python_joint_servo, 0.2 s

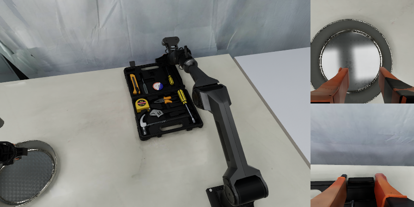R joints 1 158 -139 1 29 3, 689 -264 52, 73 4 -68, 2 -100 -4, 34. L joints 17 63 -38 -8 47 24, 224 332 175, 37 -4 -93, -10 -100 0, 40. Camera -92 -15 717, 60 -15 -78, -21 -98 2
right.servo_j([0.020, 2.749, -2.427, 0.016, 0.502, 0.045])
right.gripper.move(0.034)
left.servo_j([0.302, 1.093, -0.658, -0.144, 0.828, 0.423])
left.gripper.move(0.040)

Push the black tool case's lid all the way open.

right.servo_j([0.038, 2.750, -2.426, 0.017, 0.501, -0.007])
right.gripper.move(0.046)
